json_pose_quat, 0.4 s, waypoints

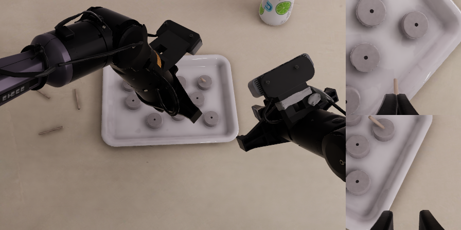R 294 -154 121, 57 28 -77, 51 -86 7, 16. L 304 -4 104, 7 -35 -94, -67 -72 21, 3. Camera 6 -1 696, 42 -1 -91, 4 -100 3
{"right": {"position": [0.294, -0.154, 0.121], "rotation": [0.060, -0.903, -0.261, -0.335], "gripper": 0.016}, "left": {"position": [0.304, -0.004, 0.104], "rotation": [0.151, 0.921, -0.346, 0.097], "gripper": 0.003}}

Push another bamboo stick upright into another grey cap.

{"right": {"position": [0.293, -0.196, 0.133], "rotation": [0.048, -0.947, -0.176, -0.264], "gripper": 0.017}, "left": {"position": [0.328, -0.036, 0.098], "rotation": [0.093, 0.901, -0.363, 0.219], "gripper": 0.000}}
